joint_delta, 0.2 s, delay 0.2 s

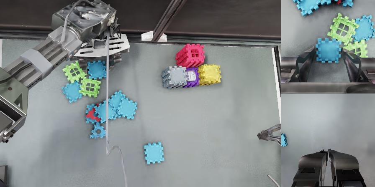R joints -44 -28 58 21 40 32, 133 -256 105, 8 43 -90, 2 -90 -43, 0. L joints 51 38 -10 -7 72 -52, 343 162 18, -25 3 -97, -20 98 8, 54. Camera 144 192 713, 16 -20 -96, -5 -98 20

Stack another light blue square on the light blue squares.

L501501504499498500499
